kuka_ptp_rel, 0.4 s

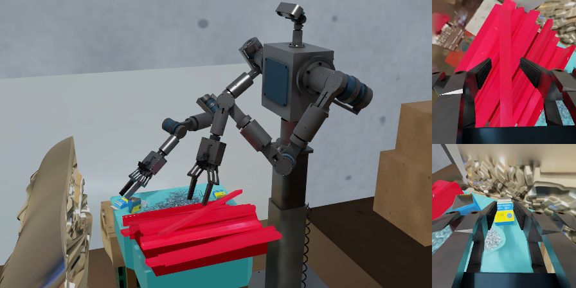R joints 144 -93 -130 -44 20 38 14, 737 -38 48, 76 29 -58, 35 -94 -1, 34. L joints -118 -98 123 -107 18 121 -53, 547 342 169, 38 23 -90, 51 -86 0, 58. Camera 982 1739 908, -32 -88 -34, -94 34 0

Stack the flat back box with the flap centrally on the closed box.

R: PTP_REL {A1 10.97, A2 -4.79, A3 1.71, A4 11.25, A5 6.74, A6 11.86, A7 -6.22}
R: GRIP(55.5)
L: GRIP(60.0)
